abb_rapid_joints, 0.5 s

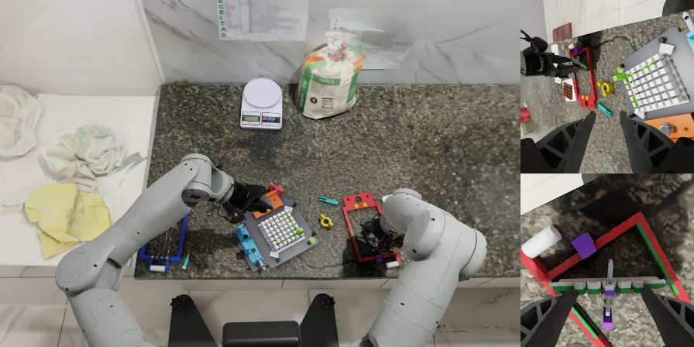R joints 32 -63 -97 -87 -7 -30 4, 401 -383 36, 2 -1 -100, 38 92 0, 67. L joints 20 -51 -19 -90 9 -42 -53, 443 -36 211, -1 -71 -70, 0 70 -71, 31. Camera 8 12 1236, 47 -2 -88, -2 -100 2
T_ROB_R: MoveAbsJ [32.1,-62.8,-97.3,-87.2,-7.2,-30.2,4.3], vmax, fine, tool0;
T_ROB_R: g_MoveTo 67.2;
T_ROB_L: MoveAbsJ [20.1,-51.0,-19.3,-89.9,9.1,-42.3,-53.1], vmax, fine, tool0;
T_ROB_L: g_MoveTo 30.6;

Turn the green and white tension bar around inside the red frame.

T_ROB_R: MoveAbsJ [29.4,-62.7,-96.5,-85.8,-7.2,-29.3,3.9], vmax, fine, tool0;
T_ROB_R: g_MoveTo 60.8;
T_ROB_L: g_MoveTo 31.2;
